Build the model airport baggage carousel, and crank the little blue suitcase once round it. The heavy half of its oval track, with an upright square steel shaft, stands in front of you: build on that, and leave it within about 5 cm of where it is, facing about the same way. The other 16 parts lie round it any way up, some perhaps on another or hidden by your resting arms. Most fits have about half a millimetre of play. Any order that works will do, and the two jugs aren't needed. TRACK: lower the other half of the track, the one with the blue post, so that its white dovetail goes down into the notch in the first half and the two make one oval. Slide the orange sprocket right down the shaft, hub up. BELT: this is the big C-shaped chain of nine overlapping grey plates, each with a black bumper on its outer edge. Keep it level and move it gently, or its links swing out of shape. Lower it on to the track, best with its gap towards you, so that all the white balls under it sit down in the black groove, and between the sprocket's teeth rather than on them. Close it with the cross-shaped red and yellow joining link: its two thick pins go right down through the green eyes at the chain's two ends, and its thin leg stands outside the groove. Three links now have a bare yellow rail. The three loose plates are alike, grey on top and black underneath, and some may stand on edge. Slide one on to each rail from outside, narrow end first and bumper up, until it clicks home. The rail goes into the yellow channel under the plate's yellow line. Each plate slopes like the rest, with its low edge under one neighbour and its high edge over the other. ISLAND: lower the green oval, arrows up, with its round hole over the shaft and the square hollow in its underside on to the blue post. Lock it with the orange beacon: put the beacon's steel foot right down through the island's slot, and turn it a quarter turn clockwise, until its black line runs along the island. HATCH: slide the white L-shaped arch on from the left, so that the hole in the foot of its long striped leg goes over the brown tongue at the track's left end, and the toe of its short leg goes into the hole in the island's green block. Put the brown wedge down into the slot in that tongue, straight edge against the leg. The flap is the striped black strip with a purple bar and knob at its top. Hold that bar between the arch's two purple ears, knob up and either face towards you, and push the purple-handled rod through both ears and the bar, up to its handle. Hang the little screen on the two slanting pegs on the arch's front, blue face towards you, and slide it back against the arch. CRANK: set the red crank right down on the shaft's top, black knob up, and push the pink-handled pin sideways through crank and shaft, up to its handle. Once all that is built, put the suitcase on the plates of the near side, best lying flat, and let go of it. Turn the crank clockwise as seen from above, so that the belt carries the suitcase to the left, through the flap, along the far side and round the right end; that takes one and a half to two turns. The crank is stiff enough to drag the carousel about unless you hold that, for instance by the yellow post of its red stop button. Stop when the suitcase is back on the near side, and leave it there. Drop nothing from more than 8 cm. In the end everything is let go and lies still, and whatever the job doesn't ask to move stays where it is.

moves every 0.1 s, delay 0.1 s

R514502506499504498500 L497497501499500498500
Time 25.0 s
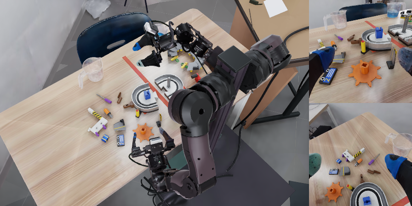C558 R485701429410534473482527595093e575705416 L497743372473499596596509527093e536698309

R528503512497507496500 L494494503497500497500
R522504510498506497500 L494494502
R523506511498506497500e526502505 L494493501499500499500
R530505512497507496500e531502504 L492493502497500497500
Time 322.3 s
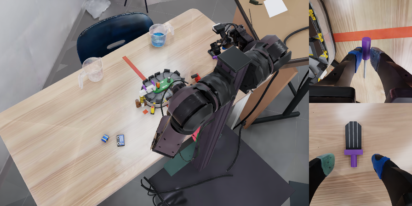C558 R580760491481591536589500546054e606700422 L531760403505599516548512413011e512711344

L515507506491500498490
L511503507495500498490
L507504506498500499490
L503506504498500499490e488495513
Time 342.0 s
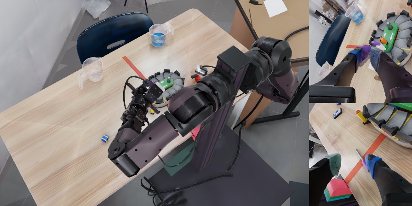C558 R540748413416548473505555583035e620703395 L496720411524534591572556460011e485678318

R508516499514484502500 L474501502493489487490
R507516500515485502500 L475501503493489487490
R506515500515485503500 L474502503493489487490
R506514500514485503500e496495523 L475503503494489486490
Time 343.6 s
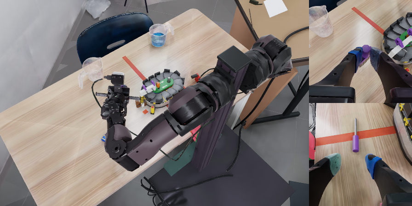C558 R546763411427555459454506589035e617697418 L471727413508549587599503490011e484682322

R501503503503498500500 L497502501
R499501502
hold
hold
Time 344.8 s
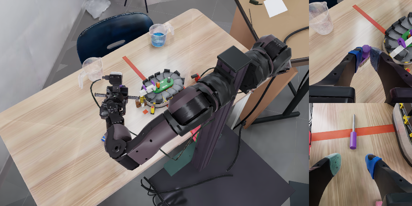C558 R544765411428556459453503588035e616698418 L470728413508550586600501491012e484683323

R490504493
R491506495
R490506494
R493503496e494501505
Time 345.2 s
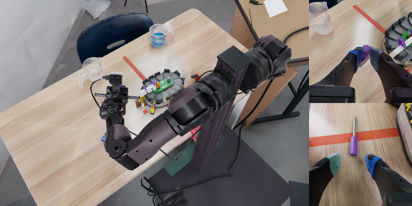C558 R541767409428556459453503588035e613700418 L470728413508550586600501491012e484683323

R494502497e494499506
R494503498
R493503499
R495501497
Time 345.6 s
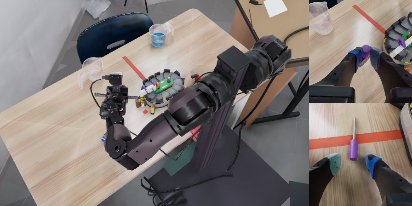C558 R539769407428556459452503588035e611701418 L470728413508550586600501491012e484683323

R495502497
R495504497
R495502497
R497500498500501501465
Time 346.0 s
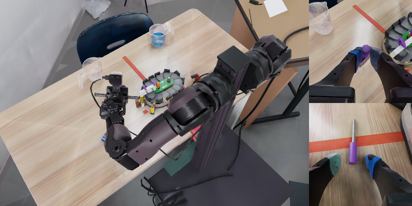C558 R538770407428556459453503588035e609702418 L470728413508550586600501491012e484683323

R499499500500501500465
R500499499499500500481e499498504
R500500499500500500490
R500500500500500500490
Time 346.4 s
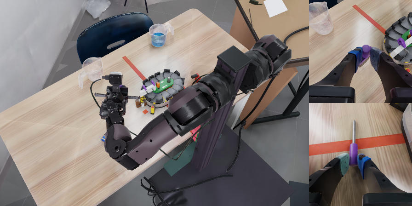C558 R537770406428556459453503588011e609702418 L470728413508550586600501491012e484683323

R500499501500500500490
hold
hold
hold
hold
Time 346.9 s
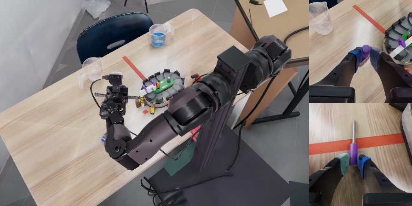C558 R537770406428556460453503588011e609701419 L470728413508550586600501491012e484683323

hold
R499486501 L507499508
R497472504501500501490 L514499516
R493469515504499505490 L519499520501502499490
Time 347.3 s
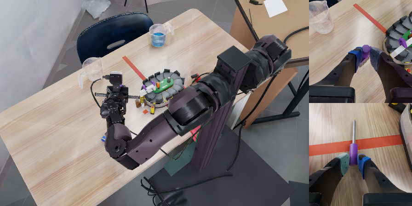C558 R536764407427556460453501588011e610700420 L471728416507550586600501492012e484684324

R492474524507499506490 L519501518
R490477529508499506490 L516503516
R486476531509499508490 L520505519
R486477532509498508490 L523507522
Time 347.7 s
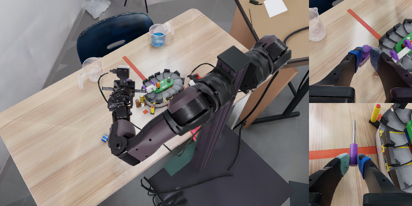C558 R533756416423553464452490587011e613696423 L477729423508550586600501491012e485689329

R489482525507499506490 L521506519
R489483527508499506490 L517506515
R490482529509498506490e494491513 L514508514
R489482531509499506490e494490514 L514509512
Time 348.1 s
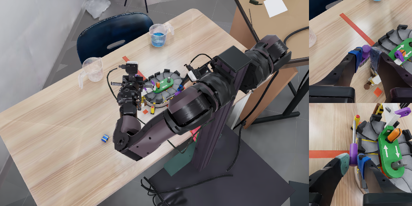C558 R529748426420550467450476584011e611694427 L485732430509549586599500490012e487693334

R490484531509499506490 L512508509
R491485528509499506490 L509507507500499500490
R492488524508500505490 L507506505
R494490519506500504490 L507506503
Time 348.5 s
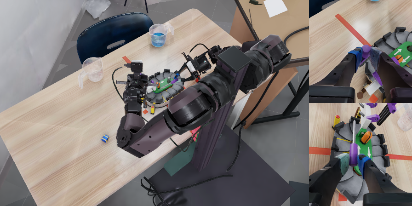C558 R525743435417547471451464580011e609691431 L488734433508549587600500490012e488696337

R495492516504499503490 L505506502
R496494512503500502490 L504504501
R495498510503500502490 L504504501
R494501506503499502490 L504505500
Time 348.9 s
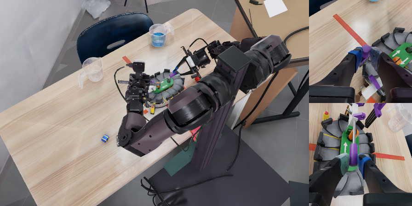C558 R524741440416546472452459577011e607691432 L490735434508549587600500490012e489697338

R493502507503500502490 L505506499
R493502505502499502490 L505506499
R494502505502499502490 L505506499
R493501505503500502490 L506507499
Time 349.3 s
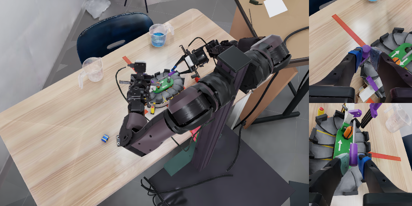C558 R522742443415546473452455575011e605691432 L491735434508548587600501490012e489698338

R495501503 L505507498
R497500501 L503506498
L501505498
L501505497
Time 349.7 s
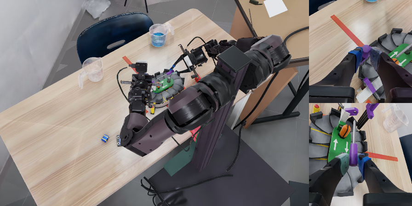C558 R521742444415545474453453575011e604692433 L492736435508548587600500490012e490698339

L501505497
L501505497
L501504498
L500504498
L500503498
L500503498
L501502499
L501502499
L501502499
L501502499
L501502499
L501502499
hold
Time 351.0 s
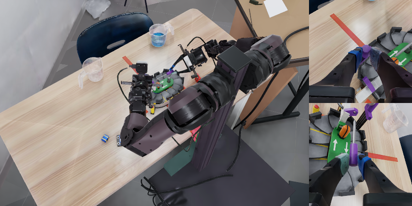C558 R521742444415545474453453575011e604692433 L492737434508549587600500490012e490698338

hold
L502501497500499500490
L504501494
L505501494499500499490
L501494497502498499490
L500492498502498499490
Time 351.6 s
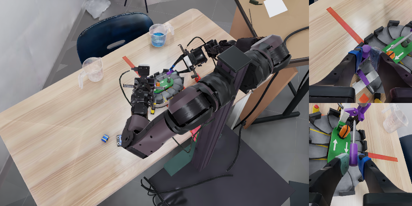C558 R521742444415545474453453575011e604692433 L494739431507551585600499492011e491698337

L500493498
L498492501
L496492503503498500490
L496493503503498500490
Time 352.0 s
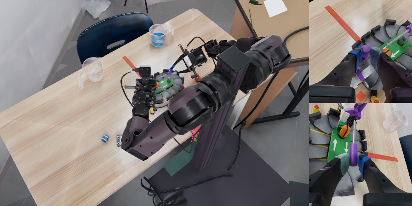C558 R521742444415545474453453575011e604692433 L496739430508552585600498492011e491698336

L496492503503499500490
L496492504
L497493503
L498494504
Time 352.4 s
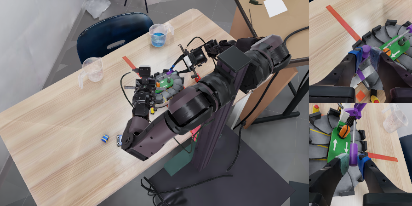C558 R521742444415545474453453575011e604692433 L495739430507552585600498493011e491698335

L498496503
L499497502
L500497502
L500498501
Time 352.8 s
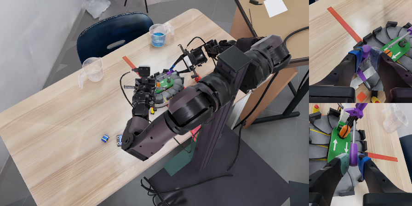C558 R521742444415545474453453575011e604692433 L495738430507551586600498493012e491698335

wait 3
L501499499
L501498498
L501498497
L501498497500500501490
L501500496
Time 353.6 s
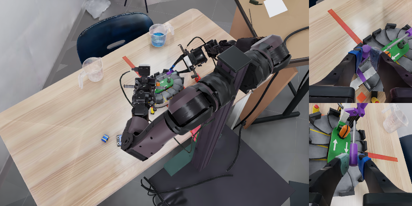C558 R521742444415545474453453575011e604692433 L495736430507549587600498492012e490698335

L500502495499501500490
L499502495
L498501496500501500490
L500501497500502500490
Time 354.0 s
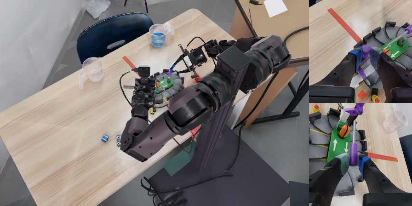C558 R521742444415545474453453575011e604692433 L495736429508549587600499491012e490697334

L500502497
L501502498499501500490
L501502498499502500490
L501502498
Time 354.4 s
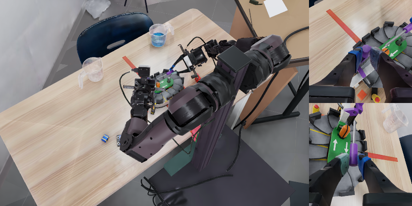C558 R521742444415545474453453575011e604692433 L495736429510550586599499489012e490697334

L500501498500502500490
hold
hold
L501501499500502500490
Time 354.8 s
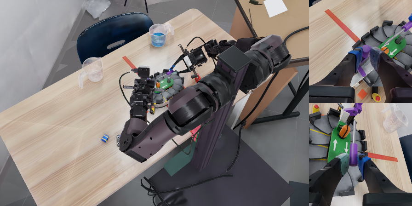C558 R521742444415545474453453575011e604692433 L495736428511549586599499488012e490696333

hold
L501501499500502500490
hold
L501500499500502500490
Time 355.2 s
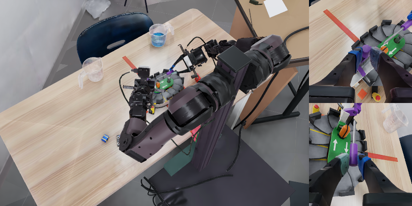C558 R521742444415545474453453575011e604692433 L495737428513550586599498486012e489696333

L501500499500503500490
hold
L500500500500502500490
L502500499
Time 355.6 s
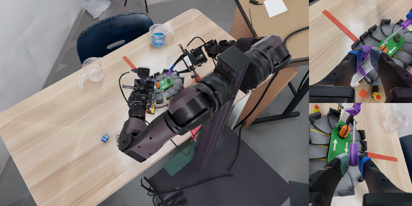C558 R521742444415545474453453575011e604692433 L496737428515550585599498483012e489696333

L502500499500502500490
L502500498
L502500498500502500490
L502500499
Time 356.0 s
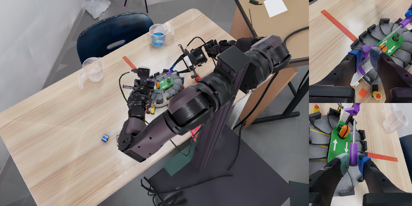C558 R521742444415545474453453575011e604692433 L496737428516550585598498482012e489696333

hold
hold
hold
hold
L501500499
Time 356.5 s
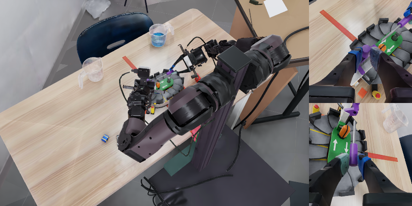C558 R521742444415545474453453575011e603692433 L496737427517550585598498481012e489696333

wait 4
R499500499499499501490
R498501498
R498502498499500501490
R498501497
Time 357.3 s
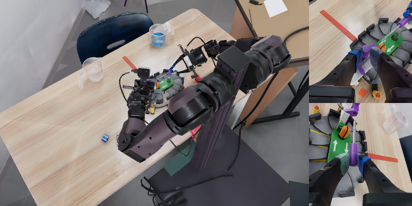C558 R521742444414544474453453575011e603692432 L496737427517550585598498481012e489695333

R498501497
R497501496
R497500496
R499500498
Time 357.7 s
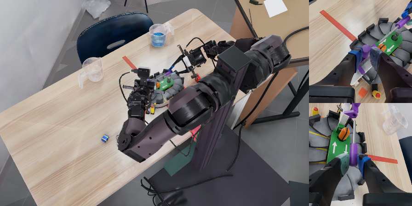C558 R520742443414544474453453575011e602692432 L496737427517550585598498481012e489695333

R499500498
R500500498
R500500498
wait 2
R499500498500499501490
R498500496
R497501496
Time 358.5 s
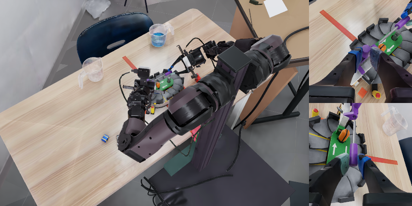C558 R519742442414542473453452575011e602693432 L496737427517550585598498481012e489695333

R497501497
R498501497
R499501498
hold
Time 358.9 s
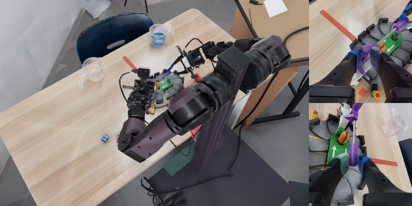C558 R518742442414542473453452574011e602693432 L496737427517550585598498481012e489695333

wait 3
R501501500
R503501501
R504502502
R505503502
R502503501
R499503499
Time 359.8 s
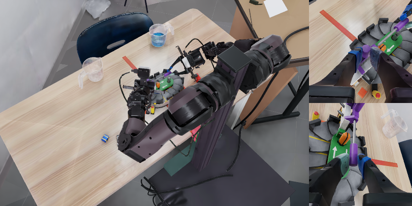C558 R518742441413542472453452574011e601693432 L496737427517550585598498481012e489695333

R499502499
hold
hold
hold
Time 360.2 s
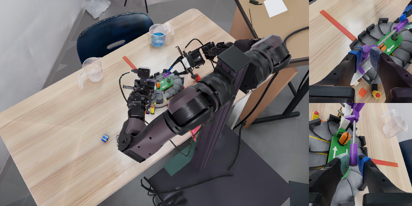C558 R518742441413542472453452574011e601693432 L496737427517550585598498481012e489695333

R500501500
R499501499
R498501499
R498501499
hold
R499500500500501499490
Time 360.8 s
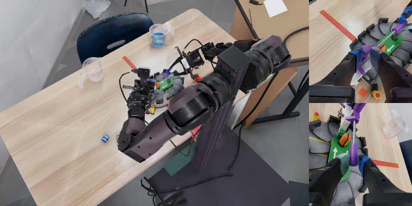C558 R517742441414542473453452574011e601694432 L496737427517550585598498481012e489695333

R498500499
R498500498
R497500498
R497500498
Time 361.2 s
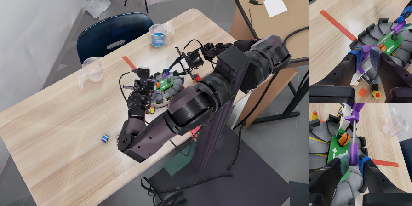C558 R517742441413542473454452575011e601694432 L496737427517550585598498481012e489695333

R498500498
hold
hold
hold
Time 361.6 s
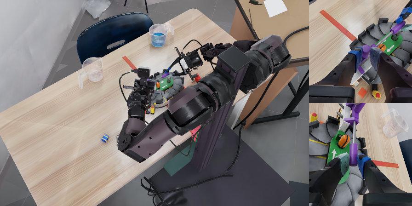C558 R516742440413542473454452575011e600694432 L496737427517550585598498481012e489695333

hold
R498501499
R497501498
R496500497
R496500497499499500490
R496500497
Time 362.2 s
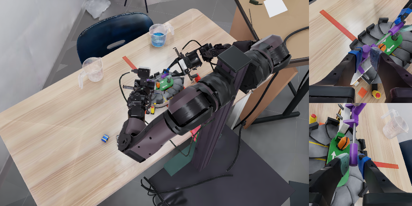C558 R515742439413542473454452575011e600694431 L496737427517550585598498481012e489695333

R496500497
R497500498
R498500499
hold
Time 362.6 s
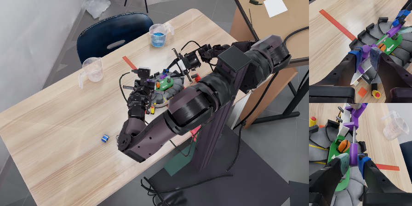C558 R514742439413542473454453575011e599695431 L496737427517550585598498481012e489695333

hold
hold
hold
hold
